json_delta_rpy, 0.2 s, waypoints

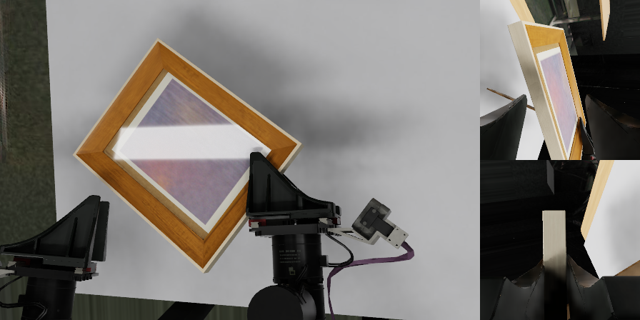R 380 -60 242, 96 8 -28, -28 -7 -96, 17. L 324 154 278, 95 -3 -31, 29 -31 91, 61. Camera 454 -188 864, -11 25 -96, -2 -97 -25

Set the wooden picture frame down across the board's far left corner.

{"right": {"position": {"x": 11.3, "y": -12.9, "z": -1.7}, "rotation": {"roll": 4.5, "pitch": 0.7, "yaw": -11.2}, "grip": 0.00}, "left": {"position": {"x": 2.7, "y": 0.0, "z": 4.4}, "rotation": {"roll": -6.2, "pitch": -3.2, "yaw": 6.7}, "grip": 0.69}}
